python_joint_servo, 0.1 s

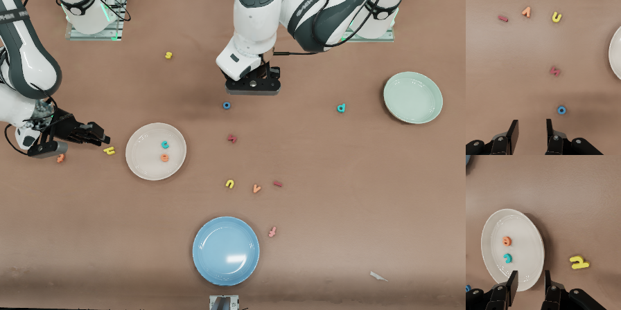R joints 5 13 2 -128 45 137 -28, 535 -367 133, 2 50 -87, 0 -87 -50, 36. L joints -19 16 -30 -102 7 115 -52, 426 71 255, 1 0 -100, 0 -100 0, 37. Camera 870 36 1042, -31 -1 -95, -2 100 -1
right.servo_j([0.085, 0.222, 0.037, -2.236, 0.790, 2.388, -0.488])
right.gripper.move(0.036)
left.servo_j([-0.339, 0.286, -0.518, -1.782, 0.130, 2.011, -0.901])
left.gripper.move(0.037)

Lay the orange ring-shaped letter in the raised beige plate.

right.servo_j([0.089, 0.204, 0.031, -2.252, 0.745, 2.381, -0.447])
